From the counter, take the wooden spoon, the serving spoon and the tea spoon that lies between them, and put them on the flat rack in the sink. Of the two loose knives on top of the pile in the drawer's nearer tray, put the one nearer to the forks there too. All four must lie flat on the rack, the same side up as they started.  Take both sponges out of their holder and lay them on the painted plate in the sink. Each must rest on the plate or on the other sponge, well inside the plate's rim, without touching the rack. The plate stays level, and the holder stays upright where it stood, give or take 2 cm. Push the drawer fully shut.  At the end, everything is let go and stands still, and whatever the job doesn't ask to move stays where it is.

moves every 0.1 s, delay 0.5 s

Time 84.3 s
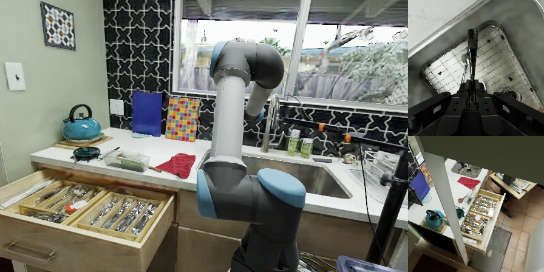C516 R532607535500600499571500570006

R507513504
R525547512
R549591518
R566625515
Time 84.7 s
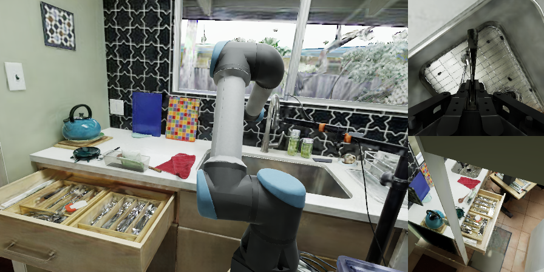C516 R532607535500600500571500570006

R570635505
R561622494
R541586490
R518542493
R504514498
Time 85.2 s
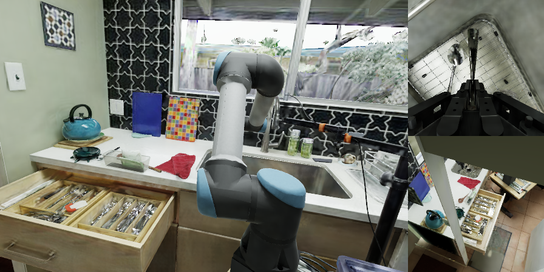C516 R543627540500600501571499570006

R500504500
R499504499
R499504498
R499504498
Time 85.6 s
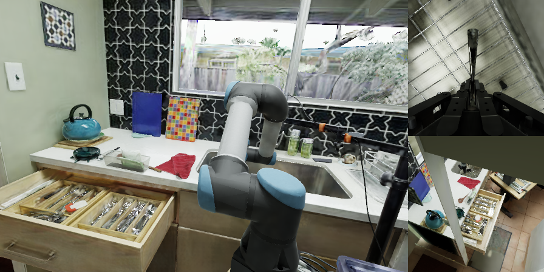C516 R564666538500600500571500570006

R500503499
R500502499
R500502499
R499501499
